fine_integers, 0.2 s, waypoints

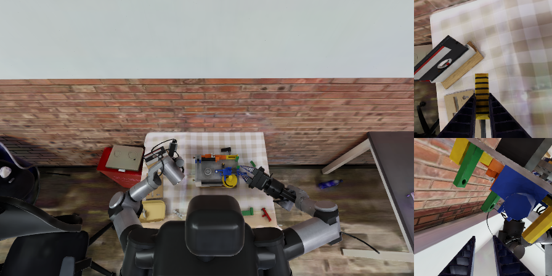R 369 -178 250, 54 84 7, -69 49 -53, 26. L 437 199 182, 50 15 -85, -11 -97 -24, 18. Camera 25 -4 1296, 45 0 -89, -1 -100 0
36917,-17834,24995,-10588,10753,3494,2583,43740,19862,18164,-28321,2459,-7487,1801

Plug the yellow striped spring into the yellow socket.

36905,-17828,25001,-10581,10764,3491,2687,47675,18259,22122,-28476,4236,-6771,356
